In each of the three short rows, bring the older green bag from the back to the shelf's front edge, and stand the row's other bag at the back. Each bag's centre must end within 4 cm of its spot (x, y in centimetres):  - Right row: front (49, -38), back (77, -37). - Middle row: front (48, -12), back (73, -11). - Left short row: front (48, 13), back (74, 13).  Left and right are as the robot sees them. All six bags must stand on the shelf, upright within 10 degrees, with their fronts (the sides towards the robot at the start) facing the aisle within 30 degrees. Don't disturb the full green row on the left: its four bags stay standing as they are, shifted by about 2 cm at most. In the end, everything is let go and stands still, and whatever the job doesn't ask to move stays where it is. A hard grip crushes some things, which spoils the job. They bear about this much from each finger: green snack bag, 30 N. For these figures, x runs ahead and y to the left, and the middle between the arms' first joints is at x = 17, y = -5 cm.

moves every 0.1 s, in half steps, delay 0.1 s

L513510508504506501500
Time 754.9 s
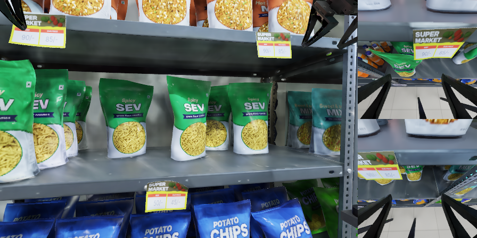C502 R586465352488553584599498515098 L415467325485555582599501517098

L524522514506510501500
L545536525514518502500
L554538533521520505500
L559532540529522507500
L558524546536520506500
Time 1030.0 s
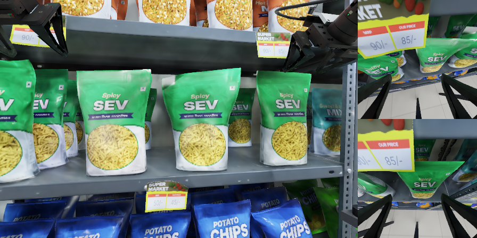C502 R577478356484551585598500518098 L432477330500555583600502499097

R518498491490510496500
R509500491494506497500
R509498493497504495500
R509496495496504497500
R509494495496504497500
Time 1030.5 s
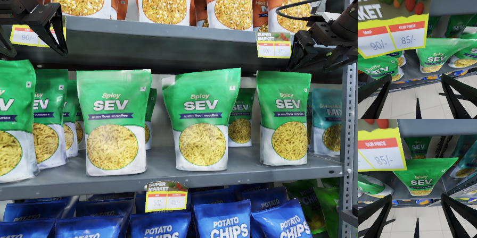C502 R579479355487554583599501514098 L432477330500555583600502499097

R507494497
R506496499
R504502501
hold
hold
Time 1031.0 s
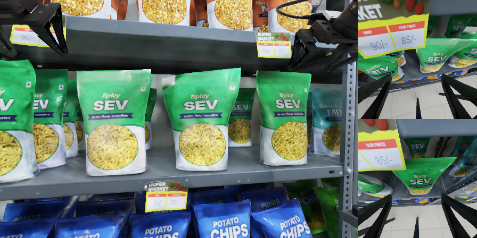C502 R580478355489555583599501513098 L432477330500555583600502499097

hold
hold
hold
hold
hold
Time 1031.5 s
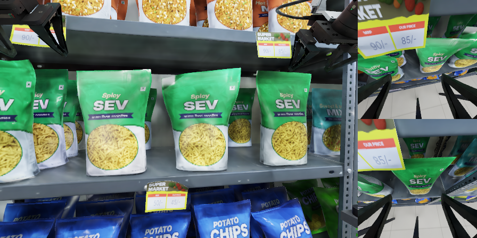C502 R580478355489555583599500513098 L432477330500555583600502499097

hold
hold
hold
hold
hold
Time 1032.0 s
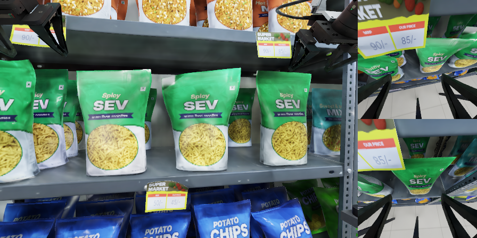C502 R580478355489555583599500513098 L432477330500555583600502499097

hold
hold
hold
hold
hold
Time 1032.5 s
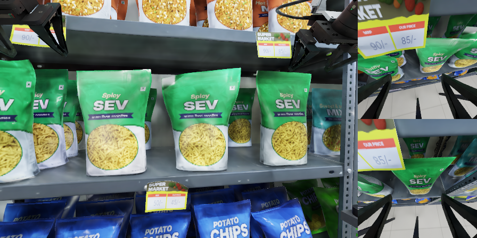C502 R580478355489555583599500513098 L432477330500555583600502499097

done
